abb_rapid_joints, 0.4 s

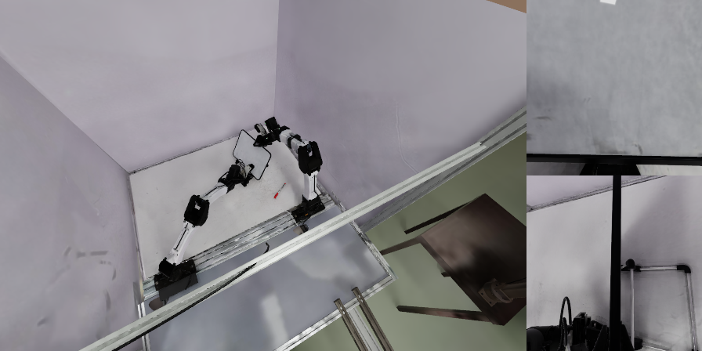R joints 5 108 90 -35 -32 11, 475 -272 190, 46 56 -69, 21 -82 -53, 7. L joints -53 159 127 -5 18 12, 376 -186 16, 21 -80 -56, -97 -25 -1, 16. Camera -273 36 1136, 47 -23 -85, -43 -90 0
T_ROB_R: MoveAbsJ [5.1,108.5,89.6,-34.6,-31.9,11.5], vmax, fine, tool0;
T_ROB_R: g_MoveTo 6.6;
T_ROB_L: MoveAbsJ [-52.9,158.8,127.1,-4.5,18.3,12.4], vmax, fine, tool0;
T_ROB_L: g_MoveTo 15.9;

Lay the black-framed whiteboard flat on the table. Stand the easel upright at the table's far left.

T_ROB_R: MoveAbsJ [4.8,107.7,92.0,-34.9,-32.5,10.9], vmax, fine, tool0;
T_ROB_R: g_MoveTo 0.0;
T_ROB_L: MoveAbsJ [-52.9,159.1,126.9,-4.0,18.5,11.8], vmax, fine, tool0;
T_ROB_L: g_MoveTo 0.0;
